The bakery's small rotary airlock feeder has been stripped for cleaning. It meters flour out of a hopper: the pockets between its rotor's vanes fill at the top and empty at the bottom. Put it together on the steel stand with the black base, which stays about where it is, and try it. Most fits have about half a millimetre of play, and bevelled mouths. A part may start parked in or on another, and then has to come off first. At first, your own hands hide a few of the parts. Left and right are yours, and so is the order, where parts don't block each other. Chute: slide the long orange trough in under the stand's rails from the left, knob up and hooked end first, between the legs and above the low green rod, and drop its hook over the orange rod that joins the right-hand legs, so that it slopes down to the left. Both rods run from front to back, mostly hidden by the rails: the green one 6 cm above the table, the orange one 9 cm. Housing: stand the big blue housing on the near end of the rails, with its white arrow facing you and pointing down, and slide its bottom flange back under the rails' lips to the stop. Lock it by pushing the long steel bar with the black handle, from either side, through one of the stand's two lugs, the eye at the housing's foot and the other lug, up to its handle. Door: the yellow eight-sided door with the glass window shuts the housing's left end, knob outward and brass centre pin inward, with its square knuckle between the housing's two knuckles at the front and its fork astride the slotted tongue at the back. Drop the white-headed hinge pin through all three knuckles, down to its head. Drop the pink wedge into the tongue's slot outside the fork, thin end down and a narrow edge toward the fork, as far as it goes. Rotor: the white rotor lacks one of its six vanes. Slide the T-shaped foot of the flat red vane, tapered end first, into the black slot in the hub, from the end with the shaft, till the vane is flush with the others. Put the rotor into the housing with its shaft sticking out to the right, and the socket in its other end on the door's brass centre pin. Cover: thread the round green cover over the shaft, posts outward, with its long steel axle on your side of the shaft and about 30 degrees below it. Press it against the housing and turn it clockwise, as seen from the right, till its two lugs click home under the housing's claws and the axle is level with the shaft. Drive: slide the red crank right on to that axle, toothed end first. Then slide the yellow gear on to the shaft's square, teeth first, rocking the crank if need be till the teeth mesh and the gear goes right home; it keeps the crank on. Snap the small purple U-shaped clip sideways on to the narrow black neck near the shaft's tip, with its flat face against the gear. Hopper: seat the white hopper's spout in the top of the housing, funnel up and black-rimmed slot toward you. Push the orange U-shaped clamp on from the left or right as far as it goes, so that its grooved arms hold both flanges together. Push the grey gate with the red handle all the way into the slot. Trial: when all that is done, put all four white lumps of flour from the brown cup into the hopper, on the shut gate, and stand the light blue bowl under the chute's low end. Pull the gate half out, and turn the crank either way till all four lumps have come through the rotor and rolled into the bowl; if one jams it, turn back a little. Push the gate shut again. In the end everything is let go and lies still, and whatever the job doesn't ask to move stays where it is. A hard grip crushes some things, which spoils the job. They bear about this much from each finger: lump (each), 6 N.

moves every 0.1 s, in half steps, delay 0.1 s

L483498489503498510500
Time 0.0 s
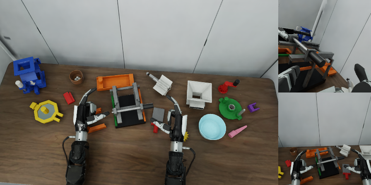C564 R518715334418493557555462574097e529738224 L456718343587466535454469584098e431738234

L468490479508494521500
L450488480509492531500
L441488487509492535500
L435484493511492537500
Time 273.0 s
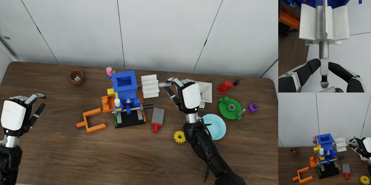C564 R525706358439536570495410542012e577713260 L409691331551559562530420552019e376719227

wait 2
R492496499498498498493
R486490499496496496493
R482492498496496496493
R486494497
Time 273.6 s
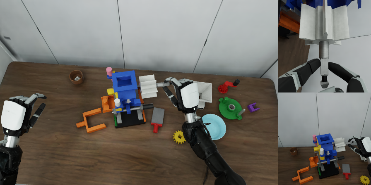C564 R523705358437537569494410543012e577713261 L409691331551559562530420552019e376719227

R488500499
R492504499
R498504500
R498504500
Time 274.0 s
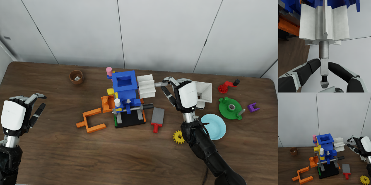C564 R521704357437538568494410544012e577713261 L409691331551559562530420552019e376719227

R498504500
hold
hold
hold
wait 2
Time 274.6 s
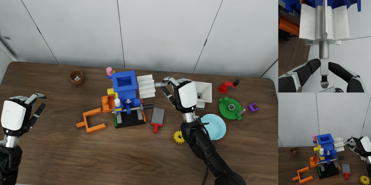C564 R521704357438538568494411544012e577713261 L409691331551559562530420552019e376719227

hold
R500502498500502500494
R498502498
R492502497
R486500497
R482500498
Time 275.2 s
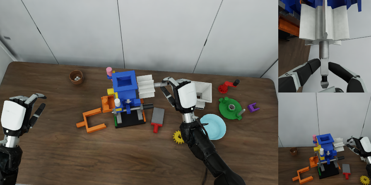C564 R521705357438538569494411545012e576713261 L409691331551559562530420552019e376719227

R480500496
R482500496
R482500496
R488502497
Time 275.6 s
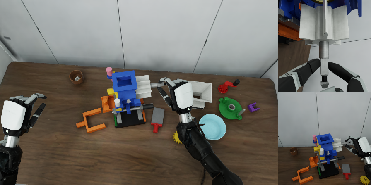C564 R517704357438538569494411545012e575714261 L409691331551559562530420552019e376719227

R486502497
R484500497
R486500497
R492500499
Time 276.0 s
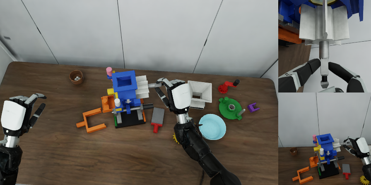C564 R515705356438538569494411545012e574715261 L409691331551559562530420552019e376719227

hold
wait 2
R488500497
R473500494
R463500493
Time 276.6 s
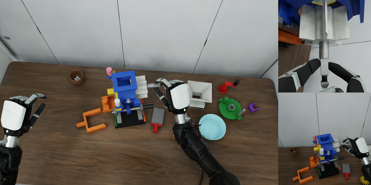C564 R513705356439539569494411545012e572715262 L409691331551559562530420552019e376719227

R459500491
R463500493
R469498495e469520495
R478498496e473520492
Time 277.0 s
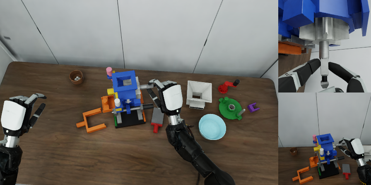C564 R506705355439539569493411545012e569717262 L409691331551559562530420552019e376719227

R488500497
R490500497
R490500497
R490498497
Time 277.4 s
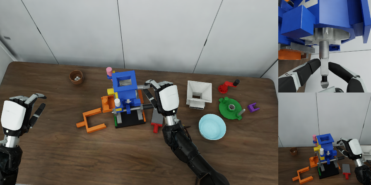C564 R503705355438538569494411545012e565720261 L409691331551559562530420552019e376719227

R490500497e481514492
R488500497e477516490
R490500497
R490500497
